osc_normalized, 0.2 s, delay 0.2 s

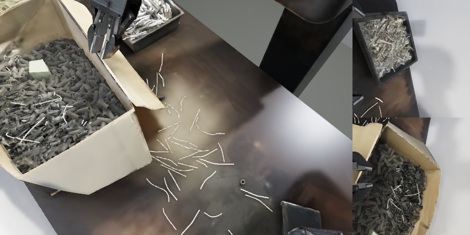R 321 -198 197, 65 17 -74, 28 -96 2, 21. L 359 335 142, 79 -22 -58, -28 -96 -2, 107. Camera 458 180 620, -31 -34 -89, -75 67 0

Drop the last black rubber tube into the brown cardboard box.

[-0.174, 0.115, -0.188, -0.014, 0.034, -0.131, 0.60, 0.000, 0.000, 0.000, 0.000, 0.000, 0.000, -1.00]
